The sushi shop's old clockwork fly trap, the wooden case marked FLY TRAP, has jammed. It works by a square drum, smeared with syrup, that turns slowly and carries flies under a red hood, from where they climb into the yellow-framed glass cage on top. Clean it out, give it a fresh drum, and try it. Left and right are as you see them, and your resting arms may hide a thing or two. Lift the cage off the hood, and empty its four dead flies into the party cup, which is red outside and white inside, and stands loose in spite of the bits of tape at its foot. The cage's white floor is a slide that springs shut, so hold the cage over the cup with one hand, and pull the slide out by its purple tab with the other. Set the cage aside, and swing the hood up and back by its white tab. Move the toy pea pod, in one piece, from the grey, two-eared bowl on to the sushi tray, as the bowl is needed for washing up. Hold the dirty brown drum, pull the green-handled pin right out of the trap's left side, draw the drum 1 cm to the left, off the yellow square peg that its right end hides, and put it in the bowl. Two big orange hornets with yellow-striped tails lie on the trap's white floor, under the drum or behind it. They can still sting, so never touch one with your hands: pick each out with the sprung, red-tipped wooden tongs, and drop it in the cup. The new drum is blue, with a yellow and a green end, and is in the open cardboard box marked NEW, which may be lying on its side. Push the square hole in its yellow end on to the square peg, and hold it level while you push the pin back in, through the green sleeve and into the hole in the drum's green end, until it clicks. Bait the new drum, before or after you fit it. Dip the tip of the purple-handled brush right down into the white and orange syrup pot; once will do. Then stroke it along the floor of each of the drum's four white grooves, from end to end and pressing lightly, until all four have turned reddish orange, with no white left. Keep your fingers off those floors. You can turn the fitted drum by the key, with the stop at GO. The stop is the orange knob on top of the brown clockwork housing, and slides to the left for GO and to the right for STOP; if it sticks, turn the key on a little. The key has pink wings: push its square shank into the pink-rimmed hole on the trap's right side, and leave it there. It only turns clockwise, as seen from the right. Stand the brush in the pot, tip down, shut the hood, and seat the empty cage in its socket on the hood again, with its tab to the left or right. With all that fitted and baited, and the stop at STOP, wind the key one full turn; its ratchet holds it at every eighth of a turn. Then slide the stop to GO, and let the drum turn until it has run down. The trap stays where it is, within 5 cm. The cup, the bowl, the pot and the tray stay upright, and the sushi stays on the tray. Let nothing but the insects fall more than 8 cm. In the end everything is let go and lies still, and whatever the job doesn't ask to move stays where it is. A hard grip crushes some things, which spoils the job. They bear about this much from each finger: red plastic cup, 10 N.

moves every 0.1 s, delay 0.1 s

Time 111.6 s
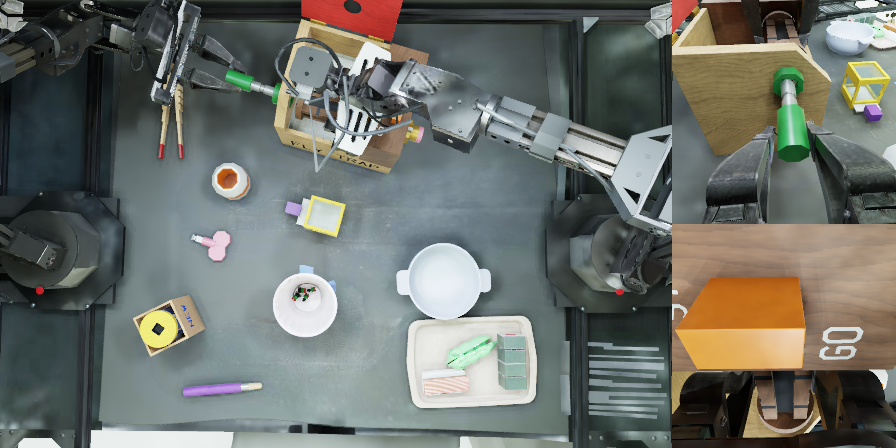C586 R496701306460591511470499404038 L462698317592527472471498404021

R497500501 L488500500
R498500500 L491500499
R495499501 L493499499
R493499502 L496500498
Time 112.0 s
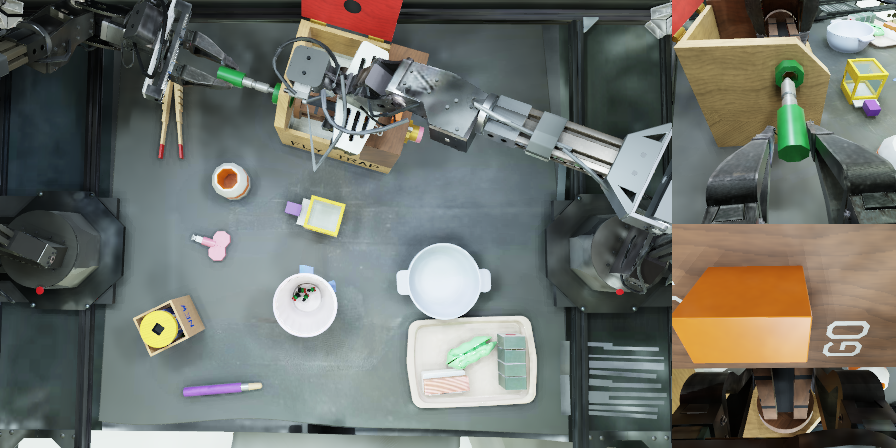C586 R495701307460591511471499404038 L459698318592527472471498404021

R494499500 L497500498
R497499499 L497500498
R499499499 L497500497
R499499499 L497500498
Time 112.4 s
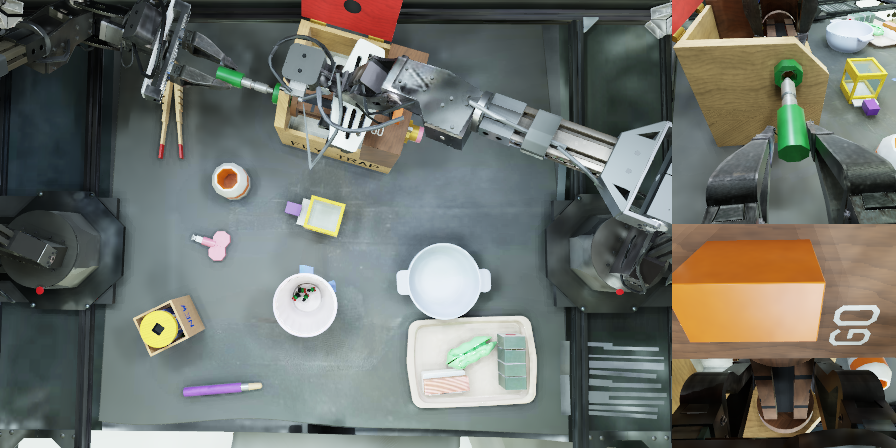C586 R494701307460591512471499404038 L459698317592527472471498404021

R499499499
R499499499
R498499498
hold
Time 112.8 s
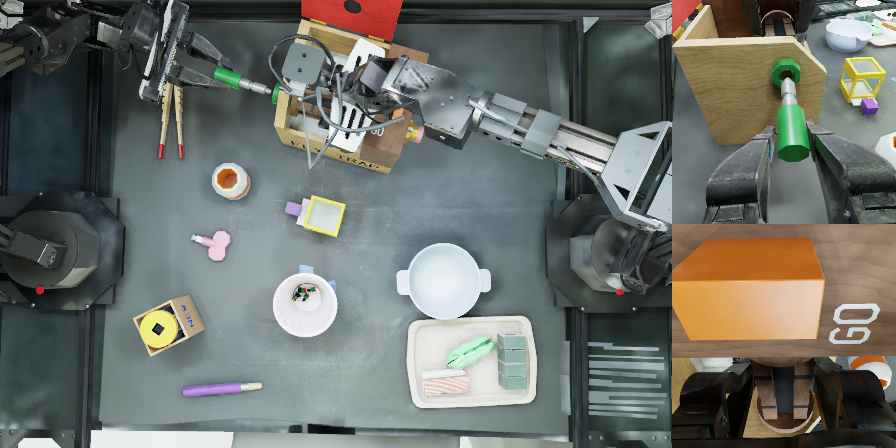C586 R494701307460591512470499405038 L458697317592527472471498404021

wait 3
L503501500
L506500498
L508500498
L510501497
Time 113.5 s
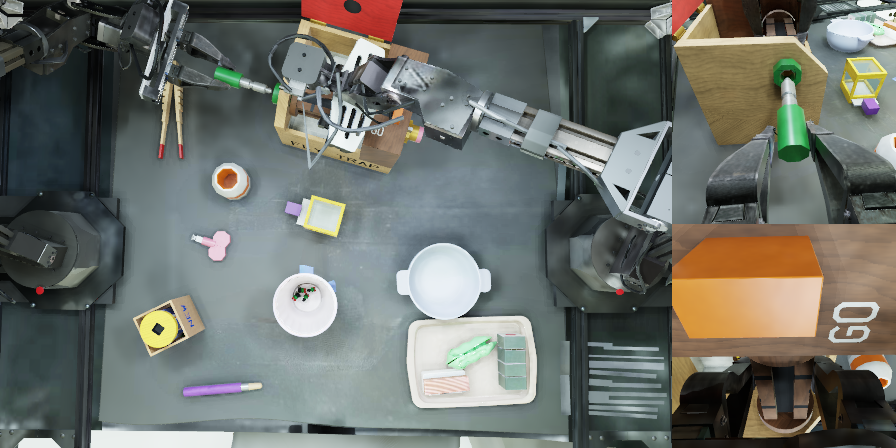C586 R494701307460591512470499405038 L458697317592527473472498404021

L511501496
L510500496
L510500497
L510500497
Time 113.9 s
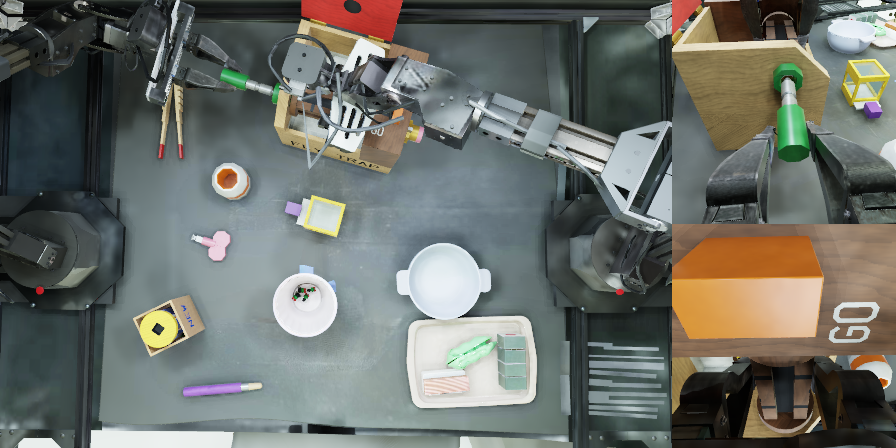C586 R494701307460591512470499405038 L461697317592527473472499404021

L510500496
L510500497
L511500497
L510500497
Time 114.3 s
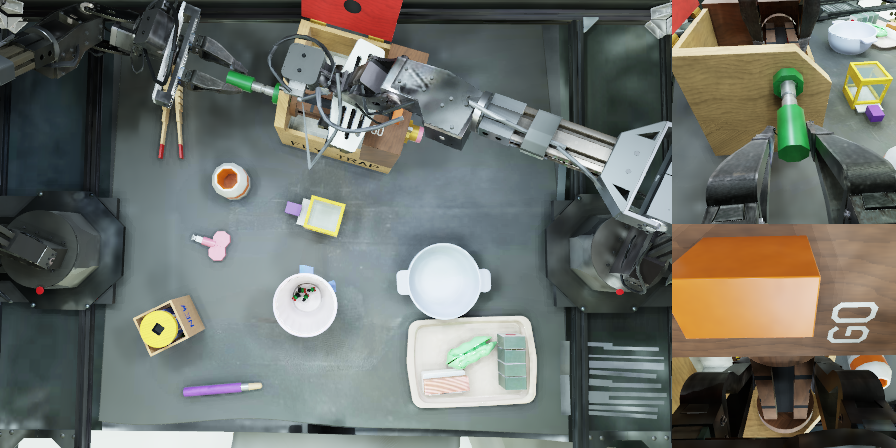C586 R494701307460591512470499405038 L464697316592527473472499404021

L508500498
L505500499
L504500499
L503500499
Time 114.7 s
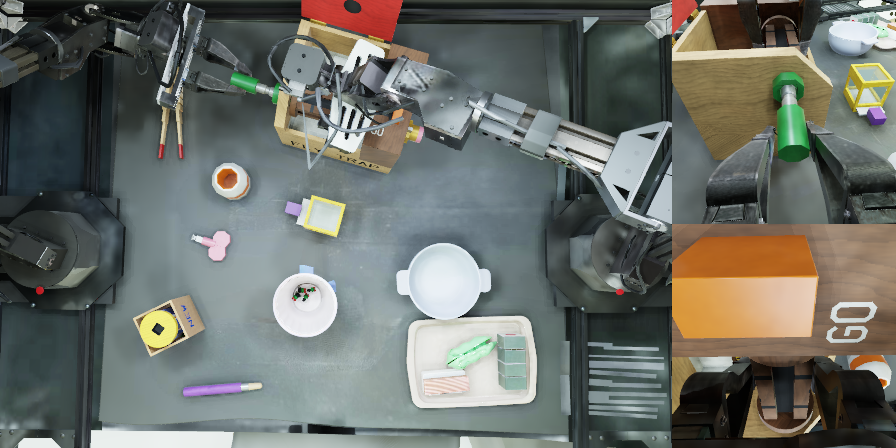C586 R494701307460591512470499405038 L465697315592527473472499404021

L503501499
L504500500
L503500500
L502500500
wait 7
